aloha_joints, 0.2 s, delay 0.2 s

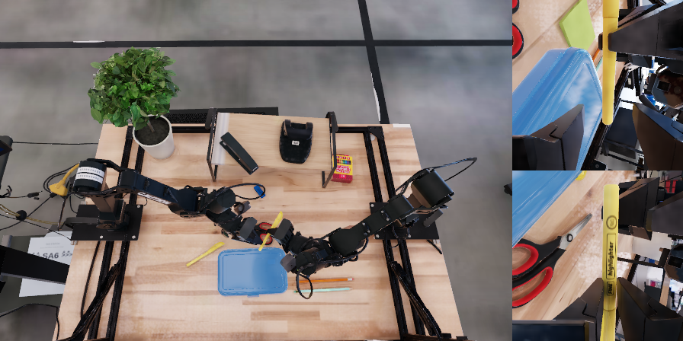R joints 28 102 48 11 49 -55, -63 -45 114, 45 77 -46, 23 39 89, 8. L joints 0 102 47 24 27 -75, -91 3 120, -47 -76 -45, -24 -38 89, 32. Camera -291 14 1051, 42 -1 -91, -1 -100 1
[-0.008, 1.779, 0.829, 0.425, 0.463, -1.309, 0.41, 0.483, 1.777, 0.832, 0.185, 0.852, -0.951, 0.10]

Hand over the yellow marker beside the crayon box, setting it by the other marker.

[-0.021, 1.804, 0.848, 0.433, 0.453, -1.315, 0.40, 0.483, 1.777, 0.832, 0.185, 0.852, -0.951, 0.00]
